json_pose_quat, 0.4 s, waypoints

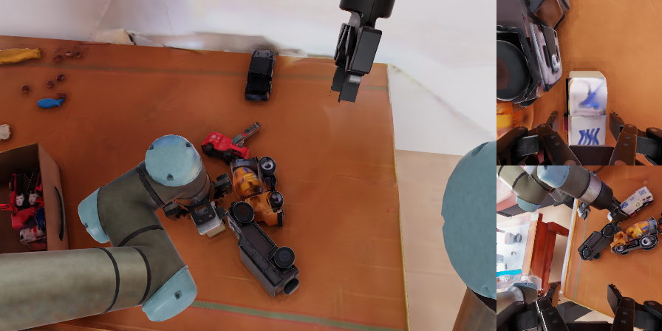R 440 -118 348, -61 21 -77, 79 6 -61, 65. L 395 138 38, 24 1 -97, -46 88 -11, 69. Camera -7 -16 856, 52 7 -85, 4 -100 -5
{"right": {"position": [0.440, -0.118, 0.348], "rotation": [0.306, -0.669, -0.660, 0.151], "gripper": 0.065}, "left": {"position": [0.395, 0.138, 0.038], "rotation": [0.116, -0.244, 0.963, -0.027], "gripper": 0.069}}

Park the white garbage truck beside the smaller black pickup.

{"left": {"rotation": [0.116, -0.244, 0.962, -0.026], "gripper": 0.029}}
